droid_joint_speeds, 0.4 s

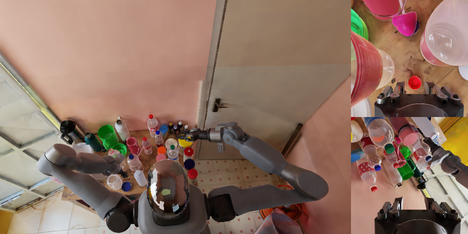R joints -66 -15 44 128 -56 30 18, 380 -68 434, 33 84 -42, -72 51 46, 44. L joints 112 45 -29 -116 -100 16 -3, 334 315 21, 11 -10 -99, -66 -75 0, 41. Camera -157 -23 1407, 56 -3 -83, -9 -100 -2

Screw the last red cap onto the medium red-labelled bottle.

[0.00, 0.00, 0.00, 0.00, 0.00, 0.00, 0.00, 0.56, 0.05, 0.00, -0.02, 0.03, 0.00, -0.01, -0.01, 0.61]
